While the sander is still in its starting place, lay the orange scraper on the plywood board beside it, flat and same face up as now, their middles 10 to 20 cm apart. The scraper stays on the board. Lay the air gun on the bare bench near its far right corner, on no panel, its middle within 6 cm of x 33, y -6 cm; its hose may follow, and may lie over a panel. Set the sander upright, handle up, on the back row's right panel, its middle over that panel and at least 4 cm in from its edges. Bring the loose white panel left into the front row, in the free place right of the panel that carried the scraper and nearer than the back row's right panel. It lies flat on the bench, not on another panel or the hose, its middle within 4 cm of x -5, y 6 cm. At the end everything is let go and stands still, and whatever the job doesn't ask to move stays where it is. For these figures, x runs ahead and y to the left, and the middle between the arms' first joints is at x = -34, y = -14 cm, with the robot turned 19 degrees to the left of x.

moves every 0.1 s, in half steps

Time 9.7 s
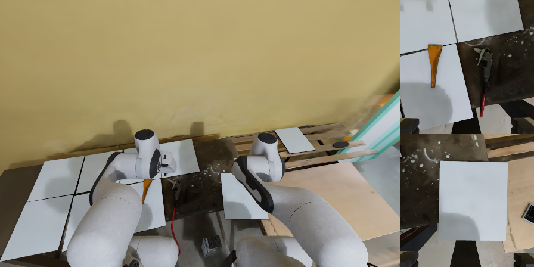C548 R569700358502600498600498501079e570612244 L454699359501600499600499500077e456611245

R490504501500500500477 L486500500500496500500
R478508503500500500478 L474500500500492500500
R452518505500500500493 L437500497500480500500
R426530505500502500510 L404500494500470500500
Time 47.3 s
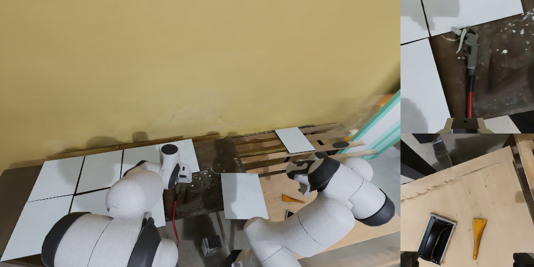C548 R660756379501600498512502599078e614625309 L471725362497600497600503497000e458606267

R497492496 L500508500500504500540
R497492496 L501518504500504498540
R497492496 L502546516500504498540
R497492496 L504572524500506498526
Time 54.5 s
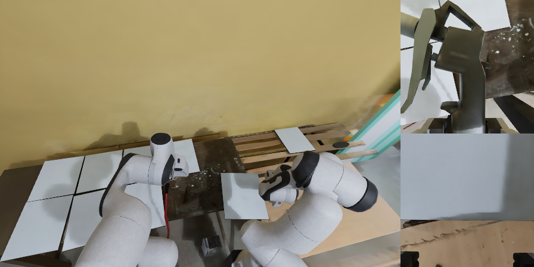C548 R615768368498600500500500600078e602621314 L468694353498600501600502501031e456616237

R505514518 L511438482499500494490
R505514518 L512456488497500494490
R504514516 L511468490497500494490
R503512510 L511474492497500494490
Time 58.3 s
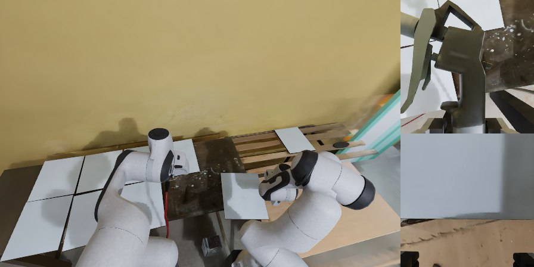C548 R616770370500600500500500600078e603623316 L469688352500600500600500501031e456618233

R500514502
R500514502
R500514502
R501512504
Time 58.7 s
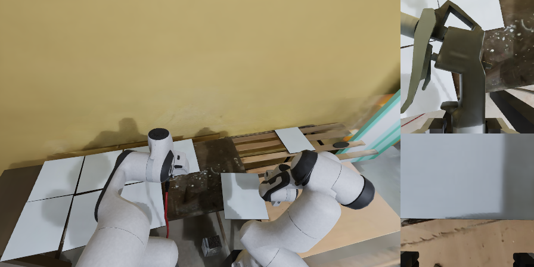C548 R616771370500600499500501600078e603623317 L469688352500600500600500501031e456618233

R501508506
R501504508
R503502508
R503500508
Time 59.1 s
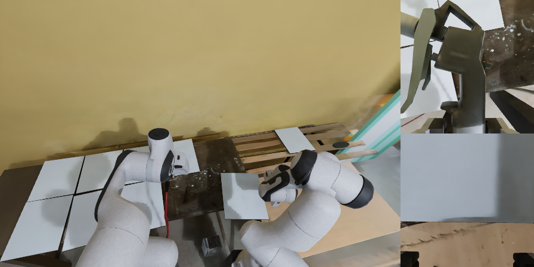C548 R615772370499600500500500600078e604624318 L469688352500600500600500501031e456618233

R503498506
hold
hold
hold
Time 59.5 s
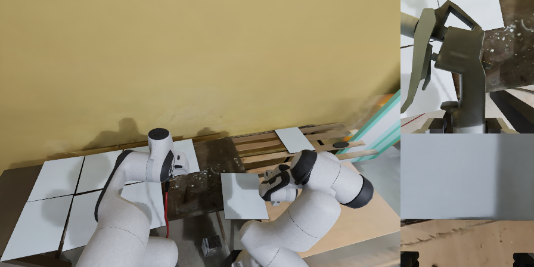C548 R616772371500600500500500600078e603624318 L469688352500600500600500501031e456618233

hold
R489490494
R478482487
R468482487500498498500
R457482486
R451482485
R451482483
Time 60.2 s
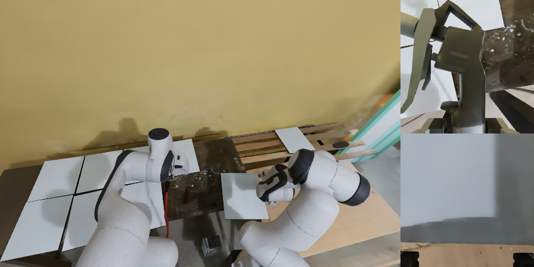C548 R610772371499600500499500600078e602624319 L469688352500600500600500501031e456618233

R447480482500498498500
R440478481500496498500
R428476478
R418476476502494498500
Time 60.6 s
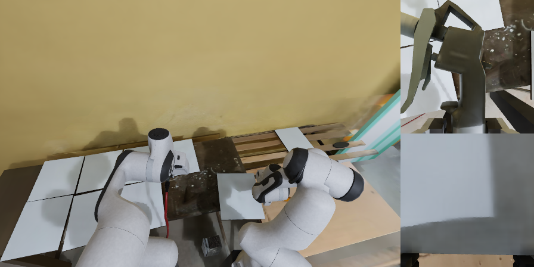C548 R602773371499600499497501600078e598624321 L469688352500600500600500501031e456618233

R411474475502494498500
R409474475502494498500
R409474475502494498500
R412474477501494496500
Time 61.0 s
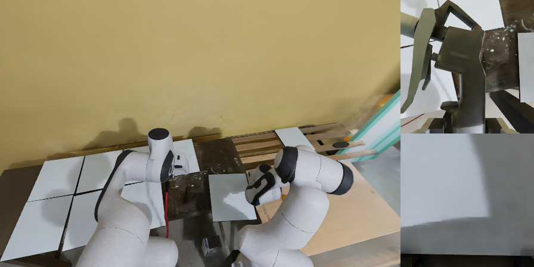C548 R590773371499600499494501600078e592623324 L469688352500600500600500501031e456618233

R414474478501494496500
R416474478502494498500
R417484486502494498500
R418494492502494498500
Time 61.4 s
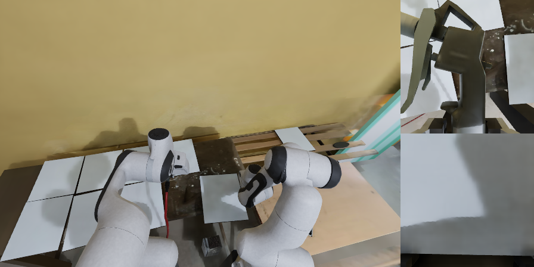C548 R575773370499600499491501600078e583623326 L469688352500600500600500501031e456618233

R418494492502494498500
R416494490502494500500
R414492491502494500500
R416494490500494500500
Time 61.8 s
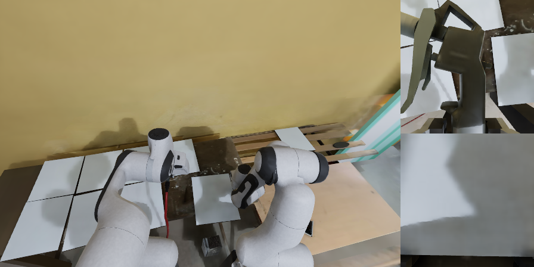C548 R562773370500600499487501599078e576623328 L469688352500600500600500501031e456618233

R416494490500494500500
R416494492500494500500
R414494495500494500500
R411494499
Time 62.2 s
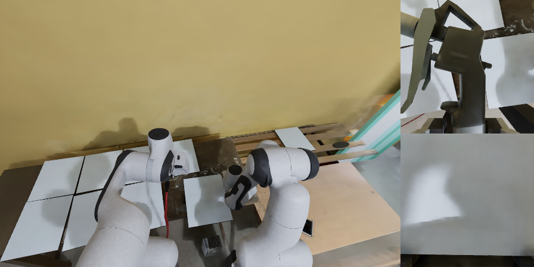C548 R550773369500600500484500599078e569623328 L469688352500600500600500501031e456618233

R409496499500494500500
R409498501
R413500501498496498500
R417502502496496499500
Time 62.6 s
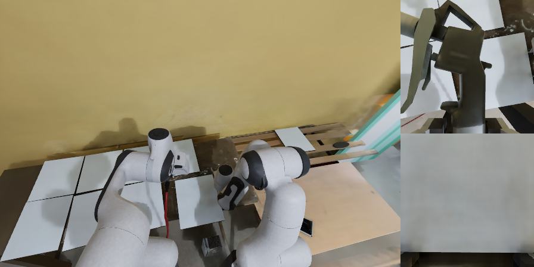C548 R537772369500600501480499598078e563623328 L469688352500600500600500501031e456618233

R425504501
R432504502496498499500
R441504501
R447504500
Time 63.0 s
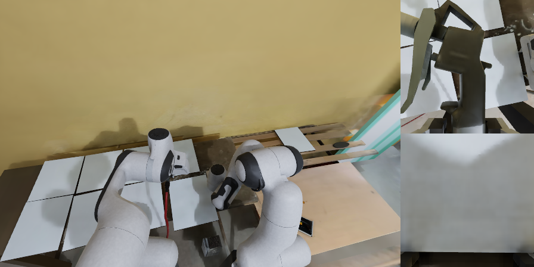C548 R528772370500600501477499597078e559624329 L469688352500600500600500501031e456618233

R455504499496500499500
R461504498
R469504498
R475502498
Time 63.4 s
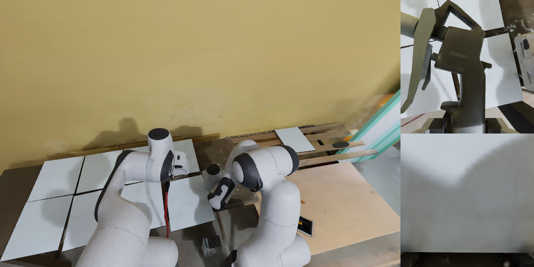C548 R524772370500600501476499597078e557624329 L469688352500600500600500501031e456618233

R483502496
R487502496
R491502497
R491500497
R491500497
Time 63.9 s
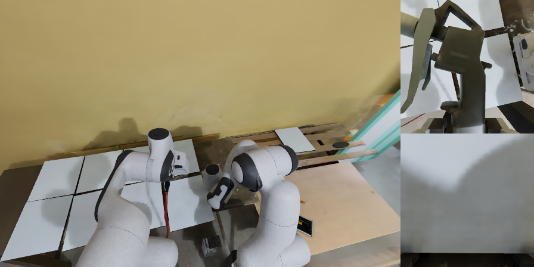C548 R522773370500600501476499597078e557625329 L469688352500600500600500501031e456618233

R491500497
R491500497
R496500499
hold
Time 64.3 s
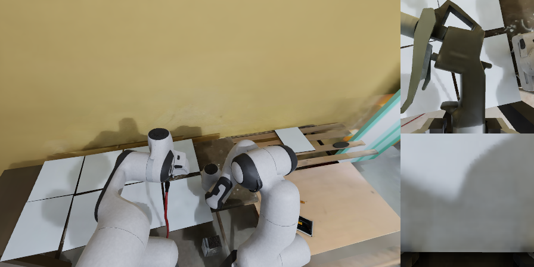C548 R521773370501600499478501598078e557625329 L469688352500600500600500501031e456618233

hold
hold
hold
R509492503
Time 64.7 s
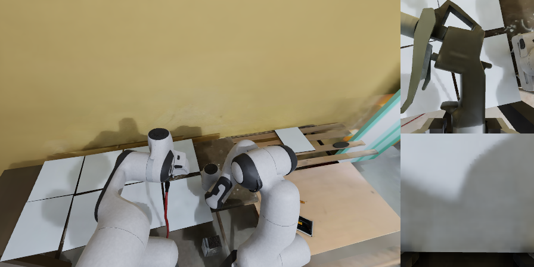C548 R521773370501600499478501598078e557625329 L469688352500600500600500501031e456618233

R517482504
R535462507 L512498502
R554444508 L523498505
R590428505502502500488 L551496515500502500490
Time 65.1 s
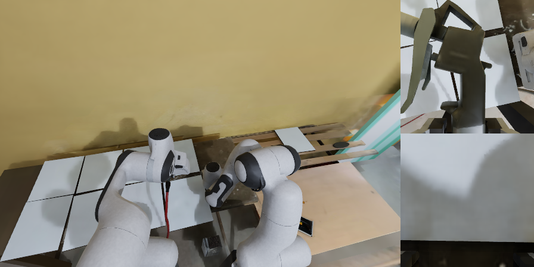C548 R524771372499600498478502597072e560624328 L470688352500600501600500501031e457617233

R621416496504506497488 L574492523
R660424474506512497500 L608490545498504500490
R686438456505516495505 L633490565
R698452442503518495500 L652496597496504501490
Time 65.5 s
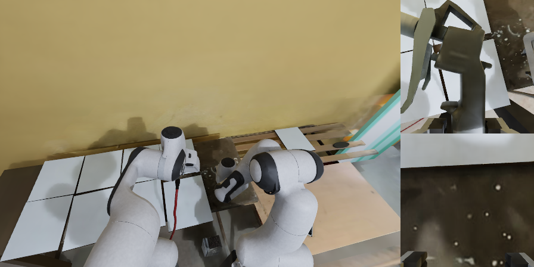C548 R545764372499600497483502599065e571618321 L483686356500600504600500498031e458615239

R695462439504520497500 L662502621494504501490
R691466441506520497500 L658510648492504499490
R686468446508520497500 L650516666490504498490
R684468446508520497500 L638520678488504500490
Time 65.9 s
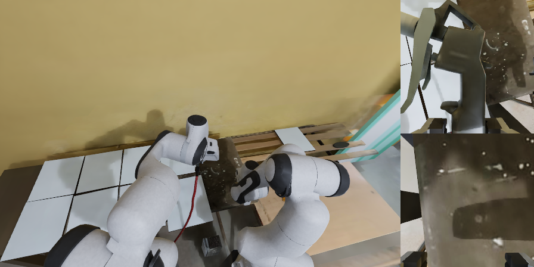C548 R573762367499600497493503600065e580614313 L505686373502600504600498494031e462607262

R684468446508520497500 L625522688490504503490
R684470446508520497500 L617528691493504505490
R684470444505520495500 L617534691495504505490
R682472445505520495500 L614556683497504505490
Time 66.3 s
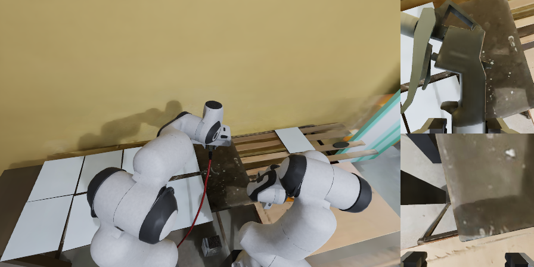C548 R602761361498600498504502600065e589613307 L521689398502600502600498490031e465608294

R680472449503520495500 L613576673497504505490
R681472455503520495500 L606606656497506505490
R682474459501520496500 L604628642497506505490
R682488463501520496500 L593650624499506506490
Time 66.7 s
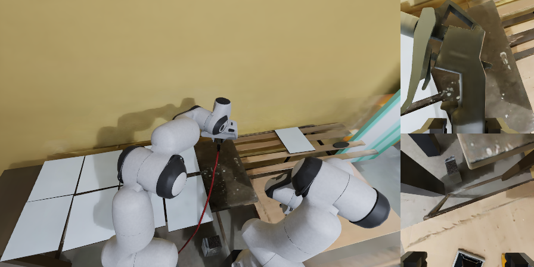C548 R626758355499600500513500599065e595613303 L533701416503600500599497486031e468618319

R681504463499520496500 L584664613501504506490
R675536466500522498500 L571678597503504508490
R671564468498522500500 L563684584503504508490
R658604474498524502500 L552682567505504507490
